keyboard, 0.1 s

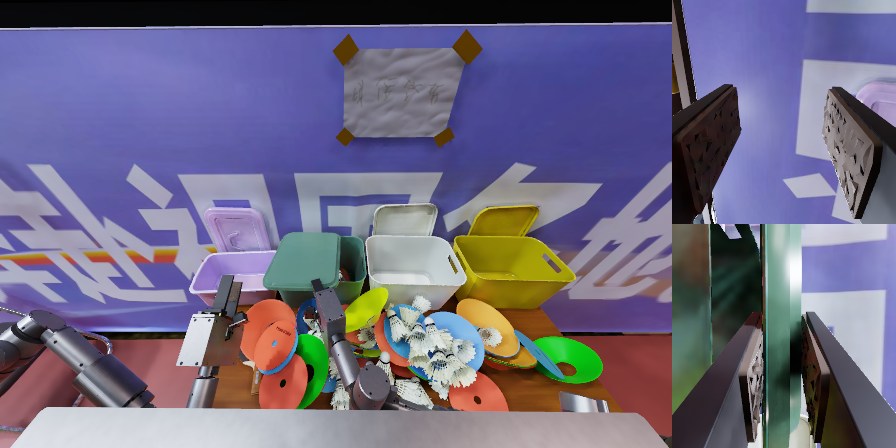R -58 533 407, -35 5 93, -1 -100 5, 14. L -245 432 337, 3 -37 93, 2 93 36, 40. Base. Camera 793, 0 61 79, 100 1 0

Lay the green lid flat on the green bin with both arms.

R> x14 L> x1
